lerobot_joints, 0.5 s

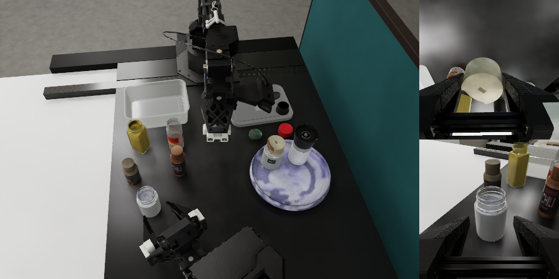R joints 28 15 67 0 -74 -1, -180 -128 75, -47 87 -13, 88 47 2, 58. L joints -2 17 -14 0 88 -86, -23 22 176, 0 2 -100, -12 -99 -2, 46. Camera -98 -466 815, 7 59 -81, 99 -12 0
{"right_j1.pos": 28.3, "right_j2.pos": 15.1, "right_j3.pos": 67.4, "right_j4.pos": 0.4, "right_j5.pos": -73.9, "right_j6.pos": -0.9, "right_grip.pos": 99, "left_j1.pos": -2.3, "left_j2.pos": 17.5, "left_j3.pos": -14.0, "left_j4.pos": -0.5, "left_j5.pos": 88.1, "left_j6.pos": -85.5, "left_grip.pos": 78}

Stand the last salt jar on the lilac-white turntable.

{"right_j1.pos": 27.9, "right_j2.pos": 16.6, "right_j3.pos": 65.7, "right_j4.pos": 0.1, "right_j5.pos": -74.3, "right_j6.pos": -0.7, "right_grip.pos": 100, "left_j1.pos": -0.6, "left_j2.pos": 19.9, "left_j3.pos": -19.2, "left_j4.pos": -0.6, "left_j5.pos": 89.5, "left_j6.pos": -87.6, "left_grip.pos": 2}
